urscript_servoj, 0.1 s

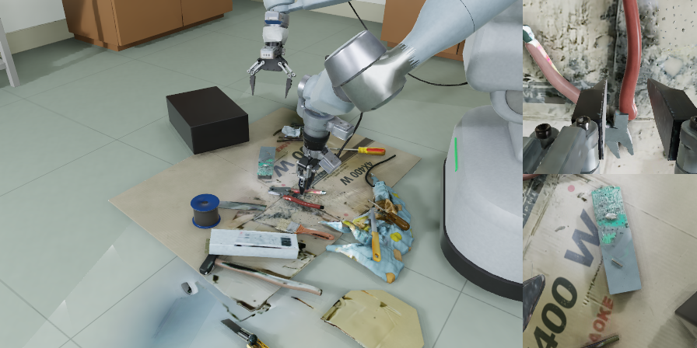R joints -6 57 -33 50 2 -2 -75, 572 -186 209, -3 45 -89, 100 8 0, 101. L joints 12 -65 68 -80 64 -31 52, 400 45 56, 12 -4 -99, 31 95 0, 27. Camera 197 1084 791, 25 -80 -55, -95 -30 0
servoj([-0.0992, 1.0010, -0.5830, 0.8760, 0.0345, -0.0287, -1.3037]) # right
rq_move(0) # right
servoj([0.2009, -1.1317, 1.1924, -1.4017, 1.1123, -0.5382, 0.9069]) # left
rq_move(187) # left

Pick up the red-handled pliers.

servoj([0.1940, -1.1495, 1.2309, -1.3564, 1.1225, -0.5251, 0.8666]) # left
rq_move(189) # left
